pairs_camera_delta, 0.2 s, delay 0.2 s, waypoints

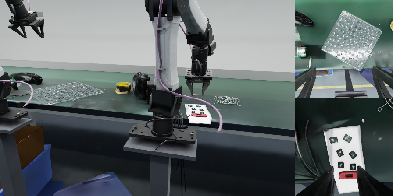R 204 -23 869, 7 85 52, 97 7 -23, 36. L -524 -288 972, 13 70 70, 97 7 -25, 90. Camera 337, 0 -95 -32

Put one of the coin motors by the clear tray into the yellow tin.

R: position x=+18 y=-48 z=-32 rotation rx=-13.6 ry=-1.6 rz=+4.6 grip=+54
